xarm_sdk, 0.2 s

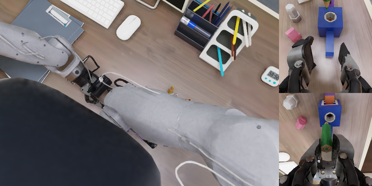R 231 25 148, 0 1 -100, -98 18 0, 19. L 244 112 73, -12 -87 -49, -99 13 0, 41. Camera 194 -44 967, 15 9 -98, 54 -84 0
right.set_servo_cartesian([231.4, 25.0, 147.8, -180.0, 0.8, -100.4])
right.set_gripper_position(131)
left.set_servo_cartesian([243.5, 111.6, 73.3, 179.5, -60.9, -97.2])
left.set_gripper_position(291)

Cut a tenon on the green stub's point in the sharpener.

right.set_servo_cartesian([228.1, 30.1, 142.9, -179.9, 0.5, -99.8])
right.set_gripper_position(0)
left.set_servo_cartesian([241.4, 115.9, 68.8, 179.6, -61.2, -97.5])
left.set_gripper_position(299)
